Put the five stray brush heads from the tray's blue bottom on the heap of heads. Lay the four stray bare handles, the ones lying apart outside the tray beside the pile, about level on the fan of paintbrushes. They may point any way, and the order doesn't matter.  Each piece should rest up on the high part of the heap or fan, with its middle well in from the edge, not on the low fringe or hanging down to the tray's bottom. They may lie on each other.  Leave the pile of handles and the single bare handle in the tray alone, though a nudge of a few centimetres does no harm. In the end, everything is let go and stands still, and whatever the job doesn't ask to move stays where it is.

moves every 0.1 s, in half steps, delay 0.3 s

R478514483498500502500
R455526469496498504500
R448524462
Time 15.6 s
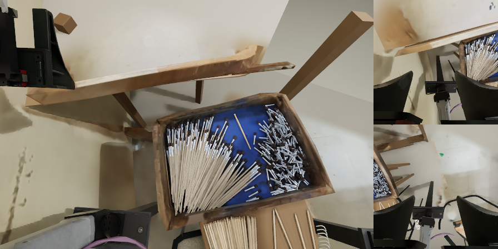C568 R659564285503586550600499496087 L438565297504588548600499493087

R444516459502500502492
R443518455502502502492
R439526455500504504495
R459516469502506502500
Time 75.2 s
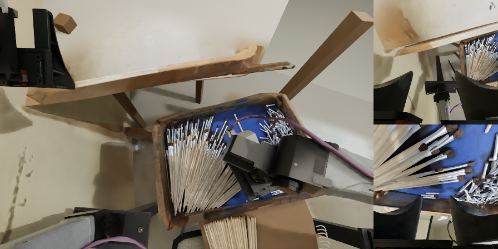C568 R546635253500600500591500541056 L438565297504588548600499493087

R504528484
R504524484
R504522484
R504520484
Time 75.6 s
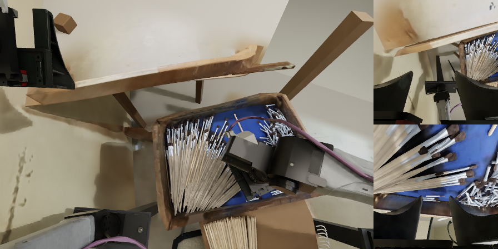C568 R546637253500600500591500541056 L438565297504588548600499493087

R504520484
R504518484
R504516486
R501510492
R500504498
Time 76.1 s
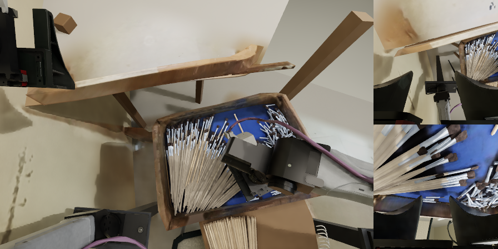C568 R546638252501600500591500542056 L438565297504588548600499493087

hold
hold
R500500500500502500494
R500500500500502500494
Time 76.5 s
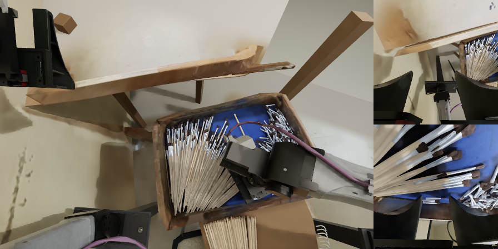C568 R546640251502600499591499542056 L438565297504588548600499493087

R500500500500500500487
R500500500500500500487
R500500500500500500487
R500500500500500500487
R500500500500500500487
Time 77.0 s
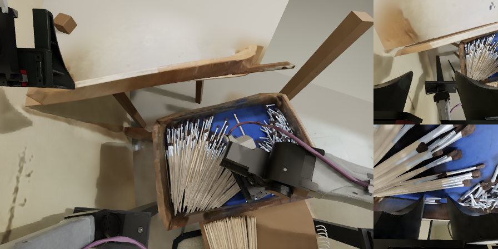C568 R546640251502600499591499541040 L438565297504588548600499493087

R500500500500500500487
R500500500500500500494
R500500500500500500494
R500500500500500500494
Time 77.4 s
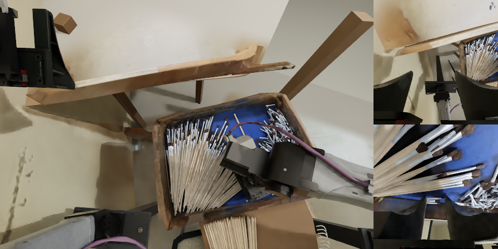C568 R546640251502600499591499541038 L438565297504588548600499493087

R500500500500500500504
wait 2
R493472507505500509500
R486444515512498515500
R482418516513500524500
R480390518517500528500
R512378534514500522500
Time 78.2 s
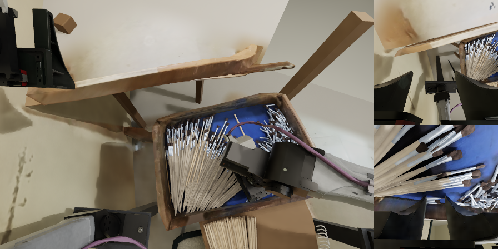C568 R546640251501600499591499541038 L438565297504588548600499493087

R545382549507500511500
R563410566504498502500
R561432581502498502500
R546440578504496504500
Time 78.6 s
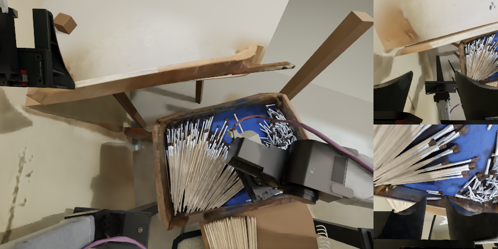C568 R547628252494600502591504541038 L438565297504588548600499493087

R540450573503494506500
R540466577503492506500
R540476573504492504500
R537492567502492502500
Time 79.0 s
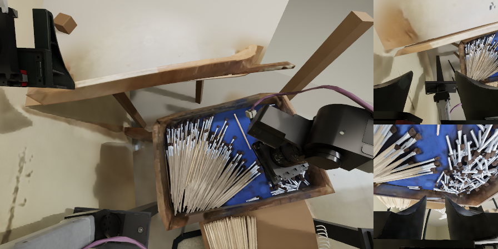C568 R558624264499600500592501538038 L438565297504588548600499493087

R528506554502492500500
R523516545500492498500
R522516539500494498500
R516508534
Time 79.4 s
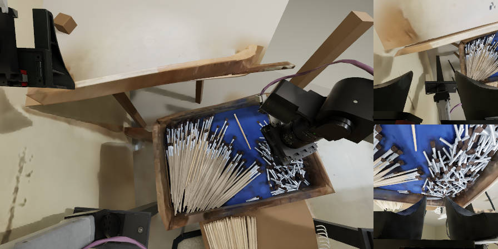C568 R564625273500600499592500539038 L438565297504588548600499493087

R511504529
R509506523
R512510519
R516514516
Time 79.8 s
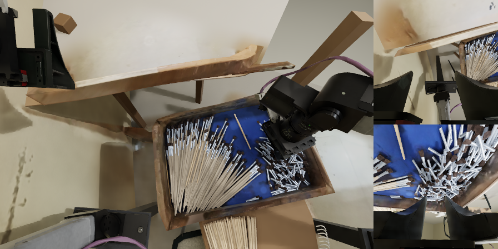C568 R567628276501600498592499540038 L438565297504588548600499493087

R517516514
R517516514
R517514514
R515508514
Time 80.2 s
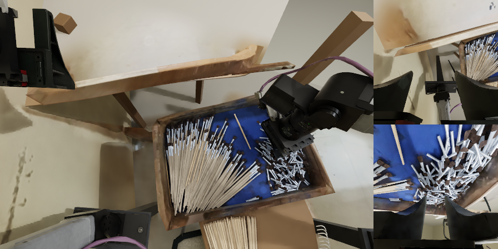C568 R567630278500600499591500541038 L438565297504588548600499493087

R513502512
R509498511
R509498509
R509498511
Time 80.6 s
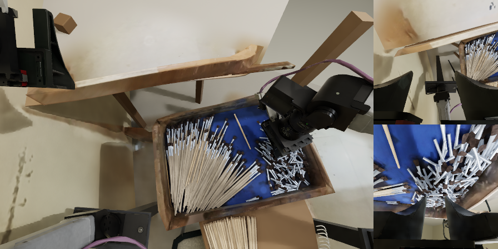C568 R568632278501600499591500541038 L438565297504588548600499493087

R509498511
R507498509
R504498504
hold
hold
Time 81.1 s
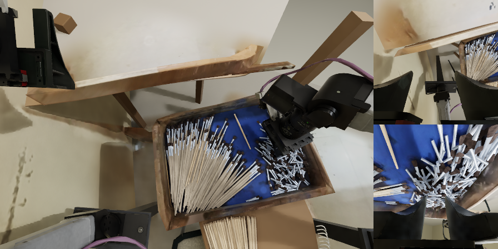C568 R569632279501600499591500541038 L438565297504588548600499493087

hold
R500498500500500500514
R500498500500500500512
R500498500500500500508
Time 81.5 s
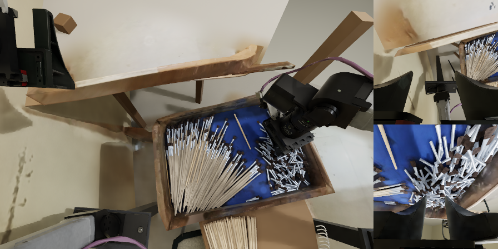C568 R569632279501600499591500541038 L438565297504588548600499493087

hold
hold
hold
hold
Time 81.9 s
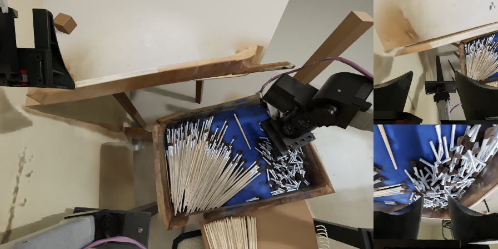C568 R569632279501600499591500542049 L438565297504588548600499493087

hold
R495460506507500509500
R489420511516500518500
R471420487512506515512
R454424461509512511512
R444444447503516506506
R433458434500520504500
R431464434498522502500
